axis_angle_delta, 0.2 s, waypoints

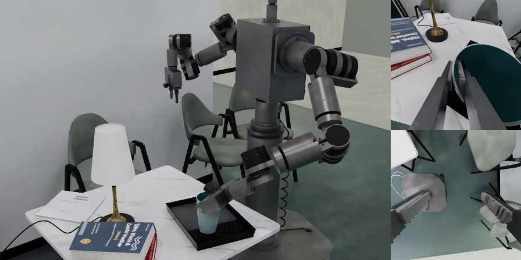R 292 -436 270, -3 1 -100, 2 -100 -1, 78. L 470 425 148, 40 -71 -58, -84 -54 7, 8. Camera 941 1681 905, -32 -88 -34, -94 34 0

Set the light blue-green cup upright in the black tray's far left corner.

right position: 0.0 0.0 0.0
left position: 0.0 0.0 0.0; rotation: -0.36 -0.61 -0.70 0.1; gripper: 0.0
